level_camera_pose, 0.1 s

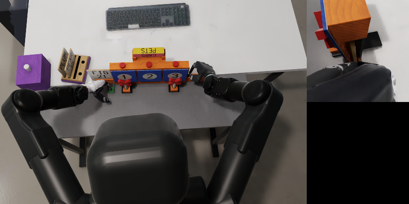R 143 1076 477, -61 78 13, 21 0 98, 0, tips -21 100 163, -22 127 170, -27 102 120, -46 104 116, -64 103 111. L -216 1114 388, 47 84 -26, 5 27 96, 56, tips -6 81 167, -6 152 177, 7 100 122, 26 105 118, 44 108 116. Camera 1146, -2 95 31, 100 2 0
R536769369439578513521500598000t500500500i500500500m500500500r500500500l500500500 L446778347547584474505527596056t500500500i500500500m500500500r500500500l500500500

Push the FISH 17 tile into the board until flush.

R534769369440579512521501598000 L446778347547584474505527596060i500499500
